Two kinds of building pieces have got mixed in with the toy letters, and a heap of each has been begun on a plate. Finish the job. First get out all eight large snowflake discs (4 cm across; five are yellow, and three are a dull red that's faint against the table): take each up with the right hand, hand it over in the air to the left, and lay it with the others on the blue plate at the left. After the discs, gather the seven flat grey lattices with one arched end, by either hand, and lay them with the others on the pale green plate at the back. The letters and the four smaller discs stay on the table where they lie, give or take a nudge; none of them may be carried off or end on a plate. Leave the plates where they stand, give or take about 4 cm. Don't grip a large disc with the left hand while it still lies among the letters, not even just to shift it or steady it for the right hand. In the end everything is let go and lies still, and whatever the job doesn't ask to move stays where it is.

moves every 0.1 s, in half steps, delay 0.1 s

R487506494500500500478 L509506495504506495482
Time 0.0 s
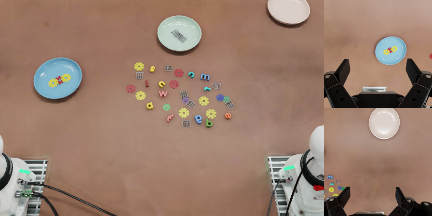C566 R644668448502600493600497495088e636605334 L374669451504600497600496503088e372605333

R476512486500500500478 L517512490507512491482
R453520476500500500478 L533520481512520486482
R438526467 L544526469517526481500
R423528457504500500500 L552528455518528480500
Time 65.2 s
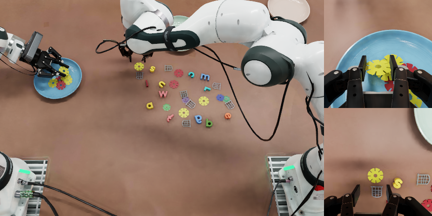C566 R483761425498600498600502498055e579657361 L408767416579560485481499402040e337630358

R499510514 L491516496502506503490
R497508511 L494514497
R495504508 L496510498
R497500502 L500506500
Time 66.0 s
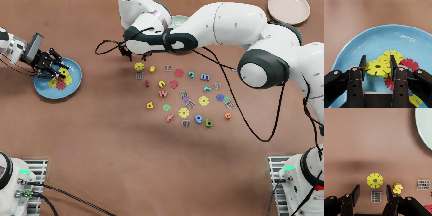C566 R483763427500600500600500499055e578661361 L408769415577561483479500402040e337631359

R502496496
R502496496
R502496496
R502496496
R502496496
R503496498
R503496498
R503496498
R503498498
R503500498
R503502498
R503502498
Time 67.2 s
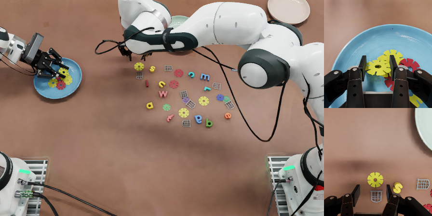C566 R483762427500600500600500499055e578661361 L408769415577561483479500402040e337631359

hold
hold
hold
hold
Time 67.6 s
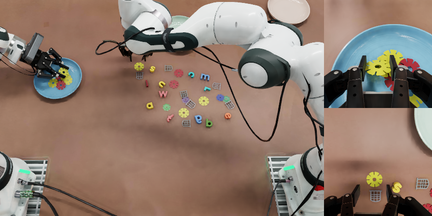C566 R483763427500600499600500500055e578660361 L408769415577561483479500402040e337631359

hold
hold
hold
R497522499 L499498498500500500514
R497538499 L499498498500500500513
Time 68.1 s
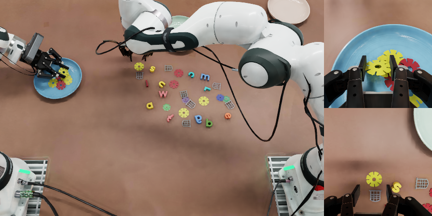C566 R484762427500600499600500499055e578660361 L408769415577561483479500402040e337631359

R497550499 L499498498500500500513
R495546503 L499498498500500500510
R492548507
R490544511
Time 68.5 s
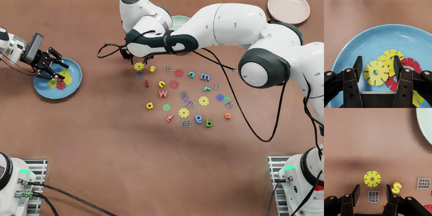C566 R484766425501600498600499500055e578661361 L408769415577561483479500402053e337631359

R489542513
R489540513
R489538516
R489536516
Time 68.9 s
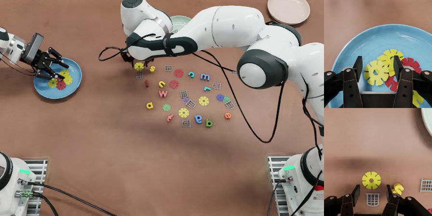C566 R485770425501600498600499500055e578663362 L407769415577561483479500402053e337631359

R489532516
R488526519
R488520519
R488518519
